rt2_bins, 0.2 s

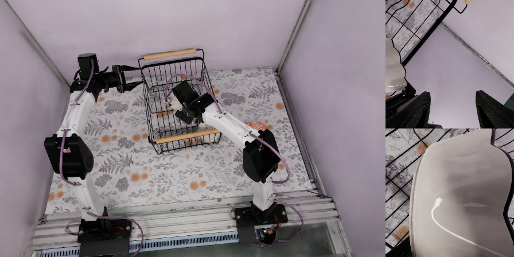R 418 -45 183, 54 16 -82, 72 -59 36, 45. L 518 128 299, 35 -90 -26, 67 4 74, 47. Camera -128 -38 1000, 48 -3 -87, -9 -100 -2

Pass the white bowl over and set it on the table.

0 116 139 144 93 112 176 255 93 133 131 161 109 109 129
